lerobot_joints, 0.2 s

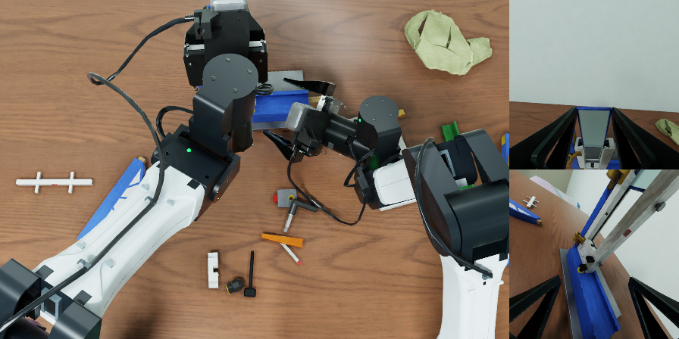R joints 16 129 52 65 -43 -42, 443 -8 87, 51 85 -16, 76 -36 54, 91. L joints -33 92 63 23 -34 -6, 465 75 316, 99 4 -10, 5 -100 2, 46. Camera 34 36 901, 34 0 -94, 0 -100 0
{"right_j1.pos": 16.4, "right_j2.pos": 129.3, "right_j3.pos": 52.1, "right_j4.pos": 65.0, "right_j5.pos": -42.9, "right_j6.pos": -41.6, "right_grip.pos": 100, "left_j1.pos": -32.6, "left_j2.pos": 92.5, "left_j3.pos": 62.6, "left_j4.pos": 23.2, "left_j5.pos": -33.6, "left_j6.pos": -5.6, "left_grip.pos": 50}

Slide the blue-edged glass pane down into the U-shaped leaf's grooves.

{"right_j1.pos": 16.4, "right_j2.pos": 129.3, "right_j3.pos": 52.1, "right_j4.pos": 65.0, "right_j5.pos": -42.9, "right_j6.pos": -41.6, "right_grip.pos": 100, "left_j1.pos": -33.5, "left_j2.pos": 93.1, "left_j3.pos": 61.5, "left_j4.pos": 22.9, "left_j5.pos": -34.3, "left_j6.pos": -4.0, "left_grip.pos": 44}
